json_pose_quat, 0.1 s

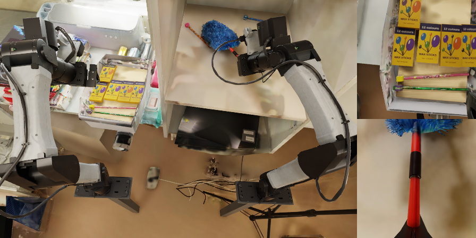R 369 -183 297, 61 22 -76, 32 -95 -1, 0. L 274 348 307, 50 -2 -87, -2 -100 1, 98. Camera -161 29 825, 50 0 -87, 3 -100 2
{"right": {"position": [0.369, -0.183, 0.297], "rotation": [0.062, -0.927, -0.151, -0.338], "gripper": 0.000}, "left": {"position": [0.274, 0.348, 0.307], "rotation": [0.009, 0.966, -0.005, 0.258], "gripper": 0.098}}

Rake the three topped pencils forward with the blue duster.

{"right": {"position": [0.317, -0.192, 0.278], "rotation": [0.028, -0.946, -0.130, -0.295]}}
